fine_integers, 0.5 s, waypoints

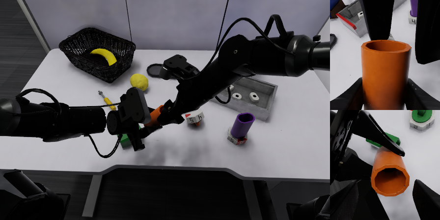R 206 24 155, 4 60 -80, 84 -45 -30, 62. L 216 63 112, 48 -70 -53, -88 -35 -33, 42. Camera -93 16 536, 63 4 -77, 5 -100 -1
20636,2357,15489,-22560,-12134,-4485,6225,21627,6349,11185,19581,-16047,13520,4200

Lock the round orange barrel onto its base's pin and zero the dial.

21470,3962,14358,-22315,-12382,-4797,6348,21628,6351,11208,19593,-16016,13519,0
